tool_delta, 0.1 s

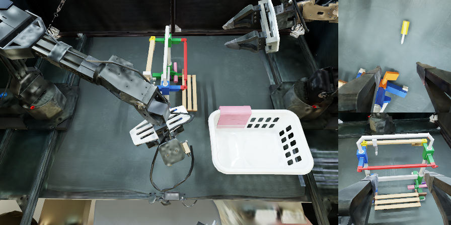R 148 364 441, -95 31 8, 8 -2 100, 59. L -21 550 226, 15 99 -4, -90 12 -42, 46. Camera 674, -2 87 50, 100 2 0

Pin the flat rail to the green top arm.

R492501506500497501501 L517505510495497511499
